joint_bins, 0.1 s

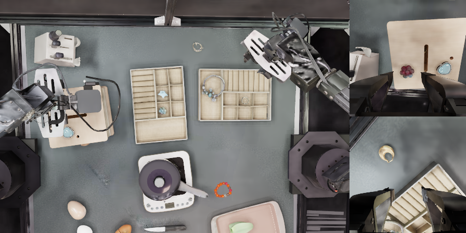R joints -54 13 19 -1 60 81, 298 -247 56, -3 -3 -100, -69 -72 4, 41. L joints 42 -12 32 1 67 35, 197 260 152, 0 -1 -100, -100 -7 0, 46. Camera 211 39 868, -7 -7 -99, -1 -100 7

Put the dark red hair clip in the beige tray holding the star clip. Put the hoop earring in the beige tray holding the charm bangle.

125 132 122 128 131 139 195 128 128 128 128 128 128 211
